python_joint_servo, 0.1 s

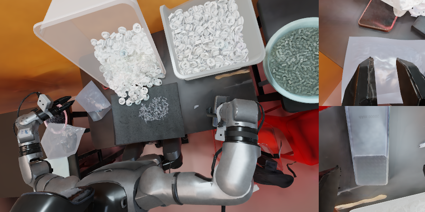R joints -49 -105 63 14 -64 -72 0, 150 -366 99, -1 2 -100, 33 94 1, 79. L joints -38 76 -26 23 -40 16 -62, 331 244 115, 44 -62 -65, -81 -59 1, 20. Camera 181 -269 696, 7 20 -98, -20 -96 -21
right.servo_j([-0.859, -1.826, 1.097, 0.253, -1.114, -1.249, 0.001])
right.gripper.move(0.079)
left.servo_j([-0.671, 1.332, -0.453, 0.408, -0.706, 0.277, -1.083])
left.gripper.move(0.020)

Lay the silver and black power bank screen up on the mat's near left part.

right.servo_j([-0.861, -1.831, 1.101, 0.257, -1.123, -1.250, -0.002])
right.gripper.move(0.080)
